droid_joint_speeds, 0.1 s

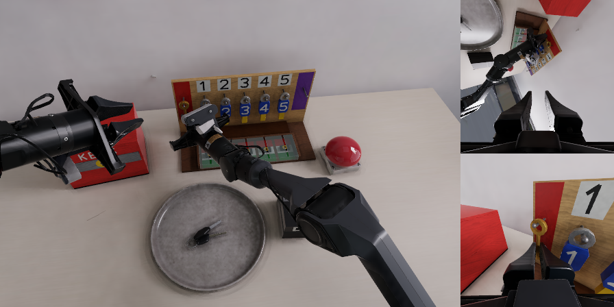R joints 26 154 -117 9 -21 -8, 611 70 91, 86 48 -18, 49 -87 1, 7. L joints -1 89 -68 -70 46 -68, 411 151 309, 62 -68 -41, 78 48 40, 25. Camera 14 24 698, 61 -7 -79, -12 -99 0

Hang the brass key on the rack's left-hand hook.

[0.00, -0.01, 0.01, 0.00, 0.00, 0.00, 1.00, 0.00, 0.00, 0.00, 0.00, 0.00, 0.00, 0.74]
